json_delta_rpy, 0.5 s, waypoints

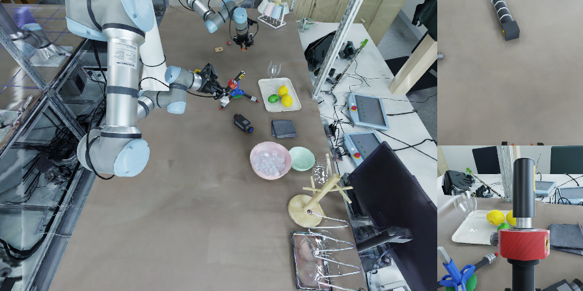R 423 -259 226, 75 34 -57, 34 -93 -11, 27. L 536 354 105, 16 40 -90, 94 -33 2, 33. Camera 439 -1150 1009, -3 58 -82, 100 6 0

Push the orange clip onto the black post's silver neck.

{"right": {"position": {"x": 0.1, "y": 0.0, "z": -0.1}, "grip": 0.00}, "left": {"position": {"x": -25.1, "y": -167.4, "z": 57.4}, "rotation": {"roll": -11.5, "pitch": -5.5, "yaw": -38.7}, "grip": 0.00}}
